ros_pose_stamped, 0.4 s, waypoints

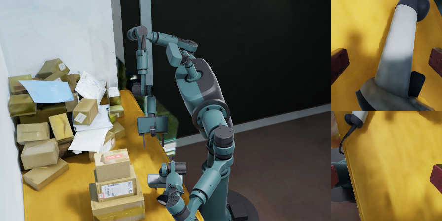R 396 5 158, 2 46 -89, 100 -5 -1, 86. L 365 215 62, -9 -47 -88, -98 17 0, 78. Base. Head 0 72. Camera 542 1433 1350, -12 -82 -56, -99 14 0
right_pose: {position: {x: 0.3963, y: 0.0053, z: 0.1579}, orientation: {x: -0.706, y: -0.668, z: -0.168, w: 0.165}}
right_gripper: {position: 0.0855}
left_pose: {position: {x: 0.3653, y: 0.2148, z: 0.0621}, orientation: {x: 0.623, y: -0.743, z: 0.156, w: 0.190}}
left_gripper: {position: 0.0775}
base: {forward: 0.0000, left: 0.0000, turn_left: 0.000}
head: {pan: 0.000, tilt: 1.256}

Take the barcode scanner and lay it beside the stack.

right_pose: {position: {x: 0.3964, y: 0.0054, z: 0.1579}, orientation: {x: -0.706, y: -0.669, z: -0.168, w: 0.165}}
right_gripper: {position: 0.0860}
left_pose: {position: {x: 0.3665, y: 0.2188, z: 0.0855}, orientation: {x: 0.623, y: -0.743, z: 0.156, w: 0.191}}
left_gripper: {position: 0.0857}
base: {forward: 0.0000, left: 0.0000, turn_left: -0.001}
